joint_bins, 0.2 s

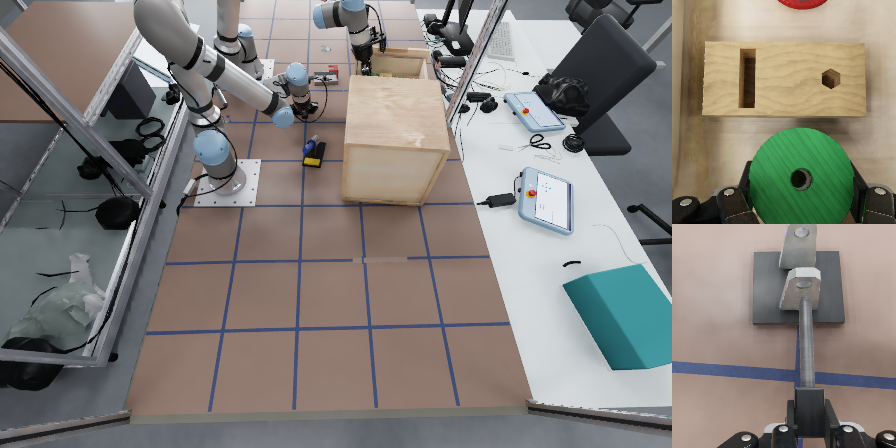R joints 108 -88 137 -147 -70 -75, 316 -32 69, 1 38 -93, 100 8 4, 21. L joints -114 -112 -85 -55 95 -18, 605 -14 231, 31 -3 -95, -10 -100 0, 60. Camera 424 -1124 996, 2 48 -88, 100 -2 2

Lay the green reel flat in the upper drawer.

128 128 128 128 128 128 1 128 129 130 125 128 128 210
